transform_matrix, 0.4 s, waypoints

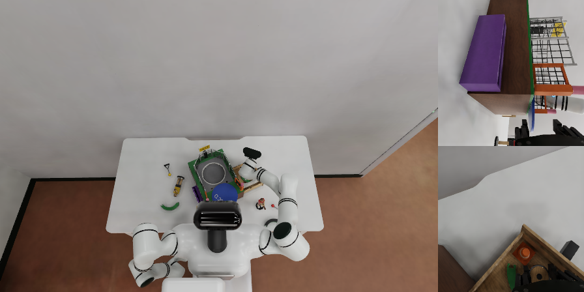R 453 -176 56, 33 -11 -94, -35 -94 -1, 35. L 197 19 122, 80 -60 -9, 7 -5 100, 46. Camera -129 -25 1441, 48 2 -88, -1 -100 -2
right matrix: 0.879 -0.345 0.328 0.453 -0.328 -0.938 -0.109 -0.176 0.346 -0.011 -0.938 0.056; gripper: 0.035
left matrix: 0.601 0.073 0.796 0.197 0.799 -0.052 -0.598 0.019 -0.002 0.996 -0.090 0.122; gripper: 0.046

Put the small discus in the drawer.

right matrix: 0.881 -0.344 0.324 0.451 -0.325 -0.939 -0.112 -0.178 0.342 -0.007 -0.940 0.039; gripper: 0.024
left gripper: 0.045
